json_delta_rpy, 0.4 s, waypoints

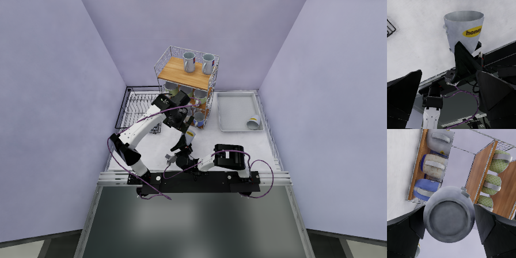R 211 57 133, 95 30 -12, 2 31 95, 79. L 224 87 258, 24 -16 -96, -52 -86 1, 91. Camera -181 -1 956, 50 0 -87, -1 -100 -1

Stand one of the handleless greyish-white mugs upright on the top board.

{"right": {"position": {"x": 3.6, "y": 30.3, "z": 46.4}, "rotation": {"roll": -0.9, "pitch": -2.8, "yaw": -1.8}, "grip": 0.41}, "left": {"position": {"x": 0.5, "y": -1.0, "z": 0.0}, "rotation": {"roll": -0.3, "pitch": -0.1, "yaw": 0.1}}}
